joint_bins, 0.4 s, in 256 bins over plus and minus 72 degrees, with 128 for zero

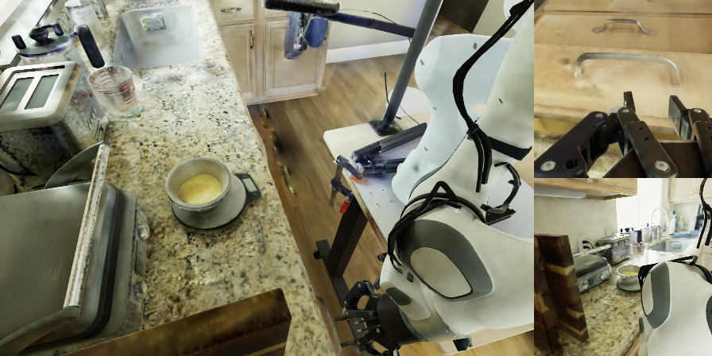R joints 59 16 -15 -149 -86 157 130, 328 258 -46, 46 -17 -87, 7 98 -16, 37. Camera 509 365 556, -17 -64 -75, -97 25 0

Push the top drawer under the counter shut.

124 109 130 116 153 131 98 255
